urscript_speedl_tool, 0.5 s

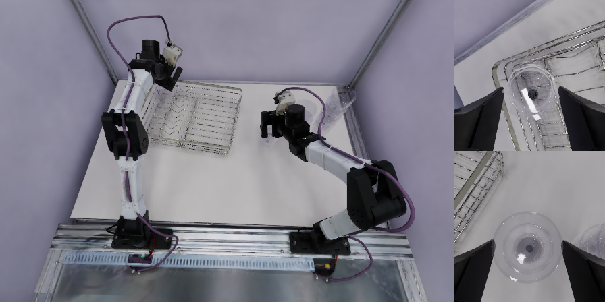R 180 750 558, -25 46 85, 96 3 27, 88. L -253 731 764, 13 70 70, 85 29 -44, 69. Camera 889, 0 87 50, 100 -1 0

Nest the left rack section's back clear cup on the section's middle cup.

speedl(in_tool([0.032, -0.001, -0.039, 0.00, 0.00, -0.01]), a=5) # right
rq_move(0) # right
speedl(in_tool([0.051, -0.004, -0.134, -0.11, 0.65, -0.14]), a=5) # left
rq_move(112) # left
